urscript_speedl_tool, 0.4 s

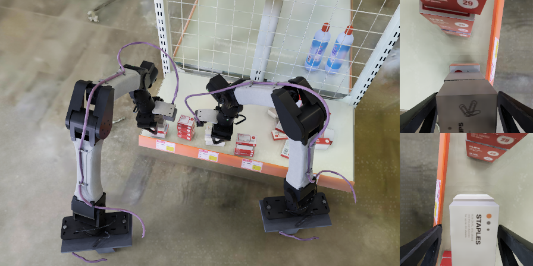R 61 995 668, -24 97 1, 10 2 99, 62. L -152 989 708, 25 97 -6, -16 -1 -99, 66. Camera 1050, 0 83 56, 100 0 0

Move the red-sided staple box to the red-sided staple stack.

speedl(in_tool([0.050, 0.006, -0.046, -0.04, 0.28, 0.13]), a=5) # right
rq_move(20) # right
speedl(in_tool([0.000, -0.004, 0.002, 0.01, 0.00, 0.00]), a=5) # left
rq_move(70) # left
